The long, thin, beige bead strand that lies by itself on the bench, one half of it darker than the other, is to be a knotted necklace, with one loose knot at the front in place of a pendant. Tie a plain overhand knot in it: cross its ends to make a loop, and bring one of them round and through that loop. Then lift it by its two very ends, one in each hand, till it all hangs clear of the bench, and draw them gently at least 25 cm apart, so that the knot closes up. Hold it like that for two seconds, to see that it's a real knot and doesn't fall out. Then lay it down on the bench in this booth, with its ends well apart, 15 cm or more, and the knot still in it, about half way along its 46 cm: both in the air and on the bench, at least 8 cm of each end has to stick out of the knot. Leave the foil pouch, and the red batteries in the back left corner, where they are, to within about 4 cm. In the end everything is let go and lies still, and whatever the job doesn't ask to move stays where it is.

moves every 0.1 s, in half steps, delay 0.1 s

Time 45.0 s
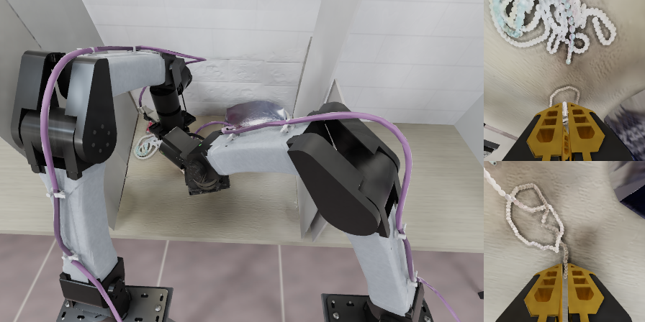C552 R481644346493590544598498518003 L457632369501600504565496576003

R547442471461466484498 L482476467500514500498
R550426468460462485498 L481482461498516500498
R544410469462460488498 L482490457494518501498
R535398473466458495498 L481492453493518504498
R530390477467458499498 L481490453493518504498
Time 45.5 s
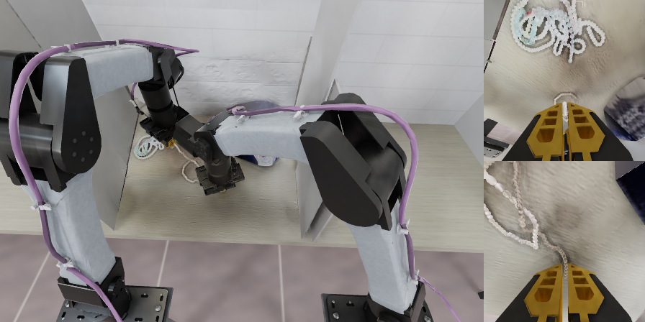C552 R491641341502598518593492537003 L454625366502600509570492571003

R531392476469460501498 L481490451493518504498
R535394473474460502498 L478488450493518504498
R536404471482462504498 L478490450493518504498
R538410471494464508498 L478490450493518504498
R536406477501466512498 L478490450493518504498
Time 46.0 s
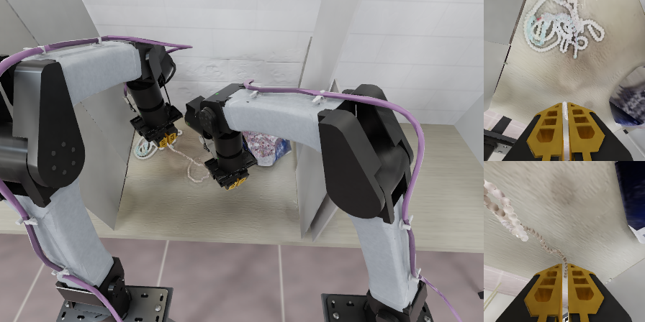C552 R499632338506600501583495556003 L452620361503599511576491565003

R540410476506466515498 L479492452491518504498
R541418480507468515498 L479492452491520504498
R543428480507468513498 L481494451491520504498
R539432483507468513498 L480494449491518504498
R537434483507468513498 L480492449491518504498
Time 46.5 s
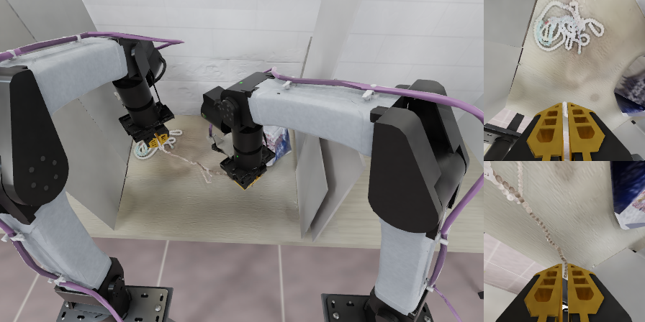C552 R508624334503600503571496570003 L449615357503599512581490557003

R526442488507476513498 L484498458490514502498
R522444489507478513498 L485502460490514502498
R520446489507480513498 L487506460490514502498
R522446489507480513498 L489506460490512502498
R517446492507484513498 L491506463490510502498
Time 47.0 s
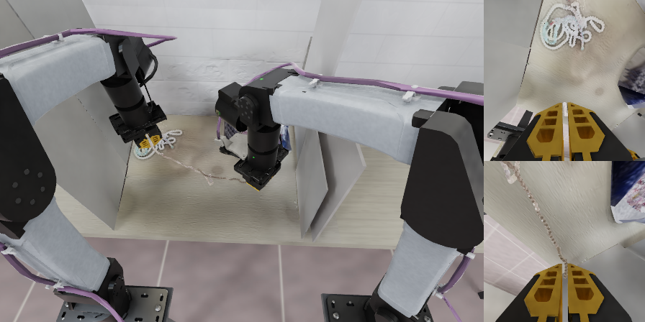C552 R513621332502600503563496578003 L446612353503599513585490552003

R513448493507486513498 L492506467490510502498
R510452491507486513498 L492510467490510502498
R512454491505488511498 L490508467490508502498
R514454491507488513498 L490508467490508502498
R515452493507488513498 L490506467490508502498
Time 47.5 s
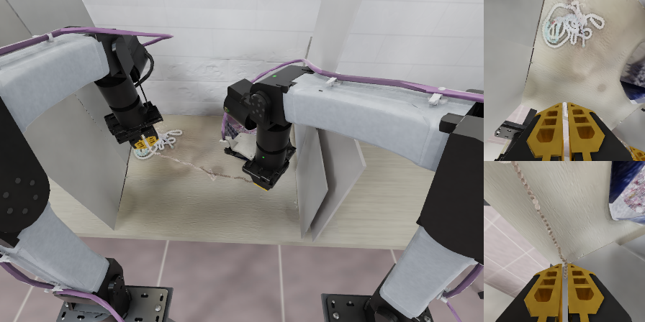C552 R516618331501600504557496582003 L446610351503599514586490549003

R510454491507490513498 L491508469490508502498
R501456496507492513498 L494512473490506500498
R499460496505494513498 L496514474490506500498
R499464496505496511498 L497516476490504500498
R499464496505496511498 L499516478490504500498
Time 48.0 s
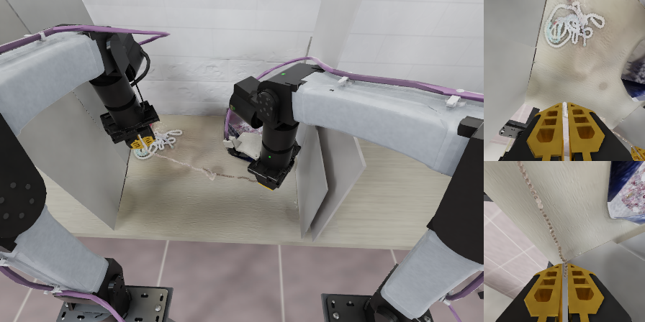C552 R517617330500600505555496584003 L445609350503599513587491548003

R499464496505496511498 L499516478492504500498
R497468497504498509498 L500514482492504500498
R498476498504498507498 L499508488
R496488501 L501502496
R495496503
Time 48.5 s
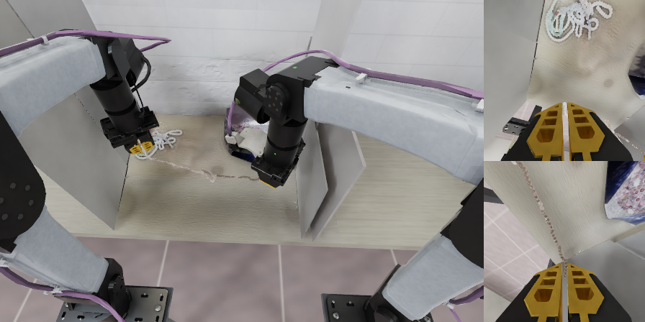C552 R518613329496600506554497584003 L444611348503599510588493546003

R495496505
R495496505
R497496505
R497496505
R497496505
R497496505
R497498505
hold
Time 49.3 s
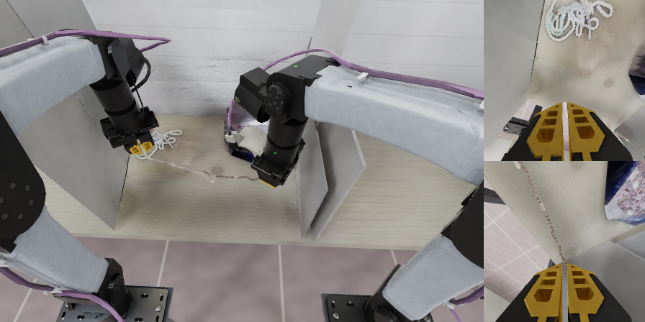C552 R517613330495600507553497585003 L444611348503600509588493546003

hold
hold
hold
hold
hold
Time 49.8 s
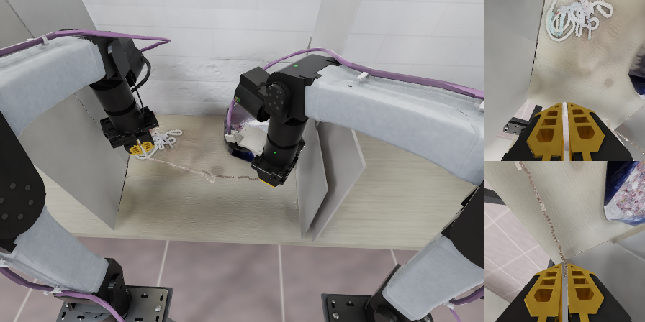C552 R517613330495600507553497585003 L444611348503600509588493546003

hold
hold
hold
hold
hold
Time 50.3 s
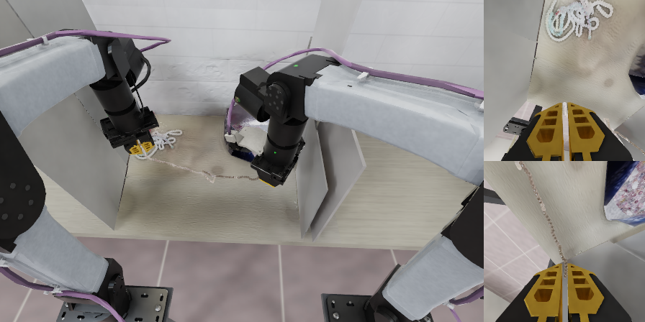C552 R517613330495600507553497585003 L444611348503600509588493546003

hold
hold
hold
hold
hold
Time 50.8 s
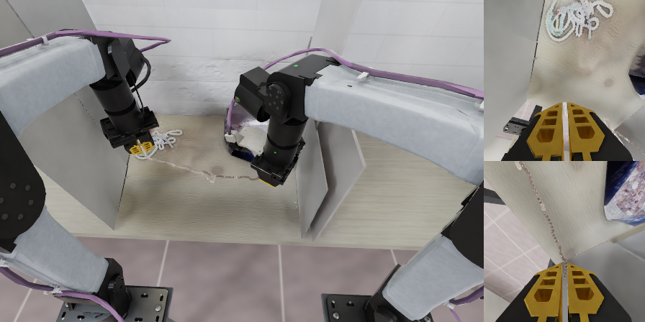C552 R517613330495600507553497585003 L444611348503600509588493546003

hold
hold
hold
hold
hold
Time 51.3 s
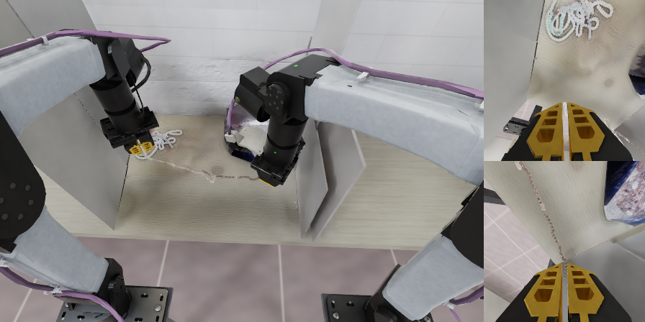C552 R517613330495600507553497585003 L444611348503600509588493546003

hold
hold
hold
R496520501498500498498 L499520496
R494540499 L501540494498500500498
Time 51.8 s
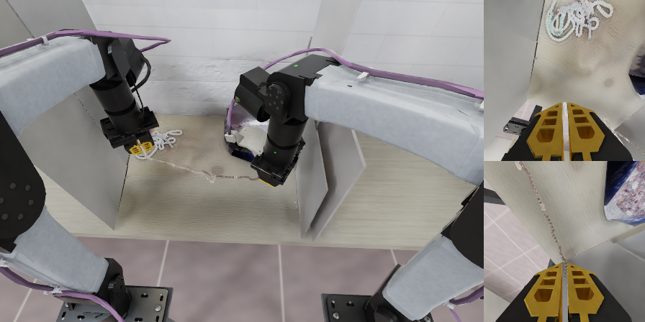C552 R517613330495600507553497585003 L444612347503600508588494546003

R491568498495500495498 L503564493498500500498
R490598492492500492498 L505572505502500500498
R493588489490500492498 L506552517508498500498
R491588490492502494498 L507556523508498500498
R486582491495500495498 L509562522506498501498
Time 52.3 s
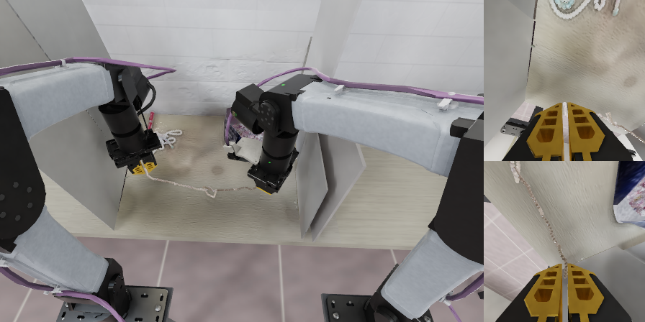C552 R516623331497600505554498584003 L444623342502600502588497547003

R489576488495500495498 L508560519
R491576486492500494498 L508560519
R494568485493500495498 L507550523506498499498
R494562485493500495498 L507546521
R498560482492500494498 L507542521
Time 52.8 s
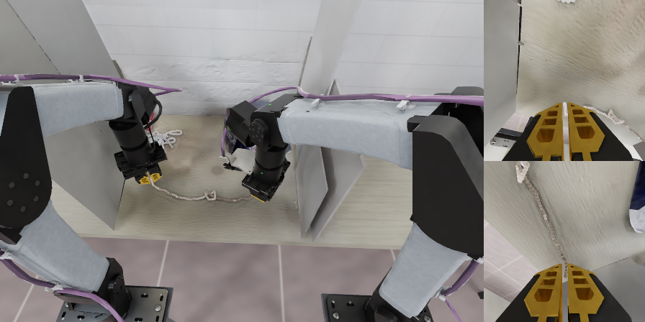C552 R514632331497600504554498584003 L445633341502600500588498547003

R498554482495500495498 L507538521506500501498
R500550482495500495498 L507534521506500501498
R504542481495500495498 L506526519
R504540481492500494498 L506524517
R505542478492500494498 L506524517
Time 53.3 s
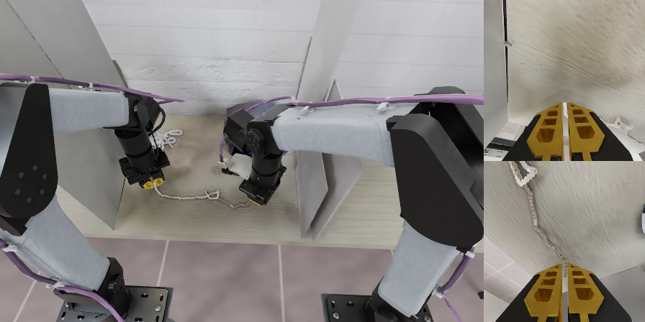C552 R513637332497600504554498584003 L445638341502600501589498546003

R505546478492500494498 L507528515
R505546476492498494498 L507528515
R507540476492498494498 L506522515
R507534476492498494498 L504516516
R509528475492500494498 L504512516
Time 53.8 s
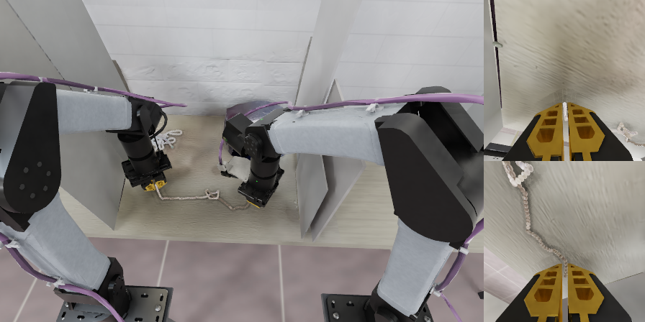C552 R512640332497600504554498584003 L446641342502600501589497546003

R509528475492500494498 L503512514
R511528475492500494498 L503512512
R511528475492498494498 L505512511
R509524477492498494498 L504510509
R505514487495500495498 L503506505
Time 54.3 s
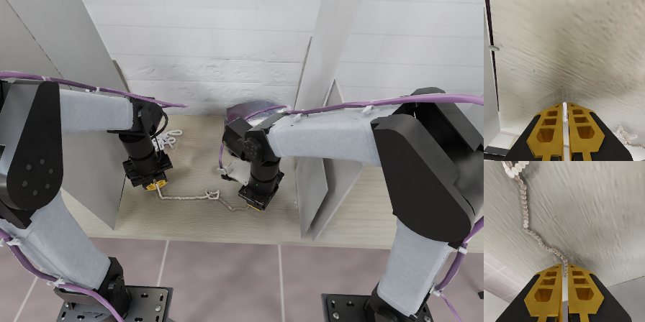C552 R513643330499600502554499584003 L446642343502600502588497547003

R501506496 L501502504
hold
hold
hold
R502498500500500500522 L500500498500500500522
R502498500500500500522 L500500498500500500522
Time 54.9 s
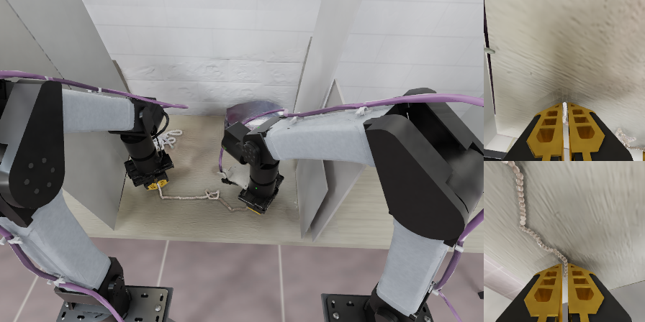C552 R513644330500600502554499584008 L446642343503600503588496547009

R502500500500500500515 L500500498500500500515
R502500500
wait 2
R500484498 L499482496502508500500
R501470496502500502500 L501466494502516502500
R501444494503500505500 L501440485504526501500
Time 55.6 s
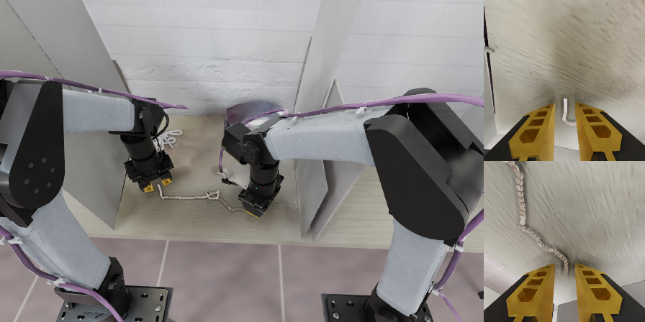C552 R513644329500600502554499584023 L446642343503600503589497546023

R500418492504500507500 L501414479507538503500
R498394490506500509500 L501394477511544502500
R494380493507500513500 L501390477509548504500
R492392494507500511500 L500402482507544505500
R495408489504500509500 L498416482505538505500
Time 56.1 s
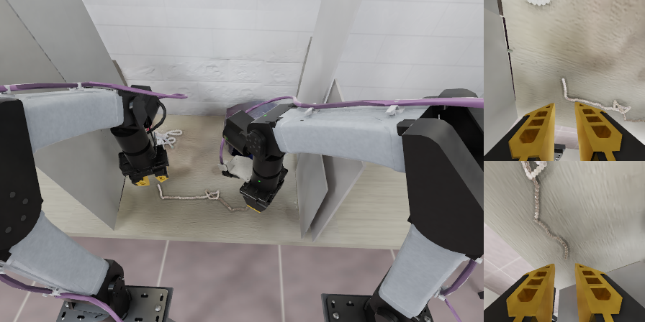C552 R513632329496600505554498584023 L448628340504600508596495526023

R499436488 L494440483503528505500
R499452488 L493458487503518503500
R498460492 L495466495503512503500
R495460497504498507500 L496470499505510503500
R493460497504498507500 L497470503505508503500
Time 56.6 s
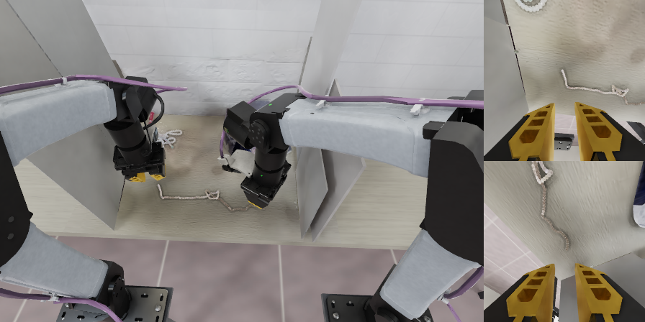C552 R514629328497600504554498584023 L448625337503600506598496517023

R493460497504498507500 L497470505507506503500
R492464500504498507500 L497472505507504503500
R494476501503500505500 L498482502
R498492498 L498492498
hold
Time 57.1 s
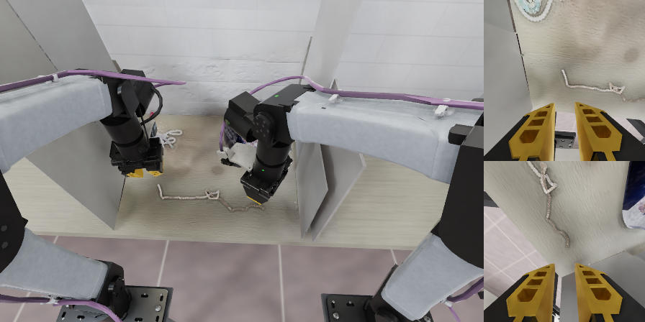C552 R513623328493600506554499584023 L447621337502600509599496514023

hold
hold
hold
hold
hold
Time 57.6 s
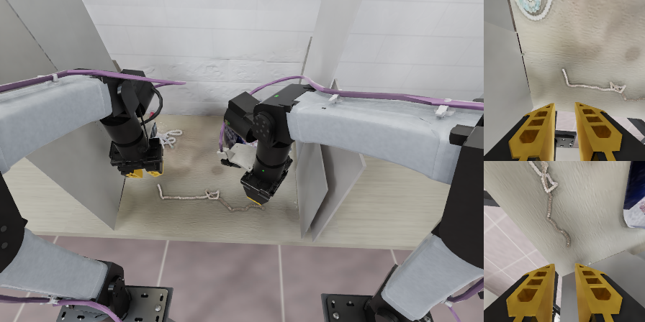C552 R513623327494600505554499584023 L447621337502600508599497514023

hold
hold
hold
hold
hold
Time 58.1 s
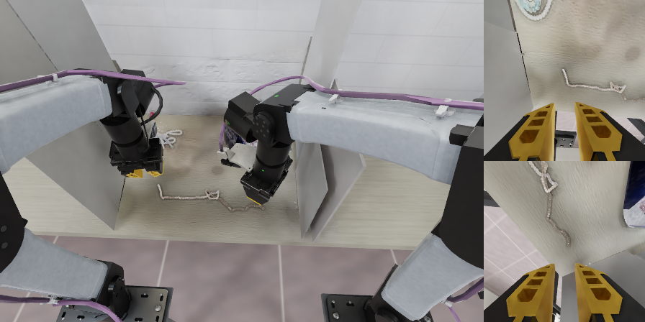C552 R513623327494600505554499584023 L447621337502600508599497514023

hold
hold
hold
hold
hold
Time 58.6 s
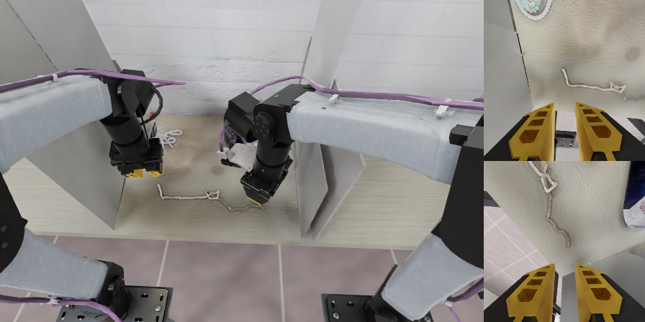C552 R513623327494600505554499584023 L447621337502600508599497514023

done
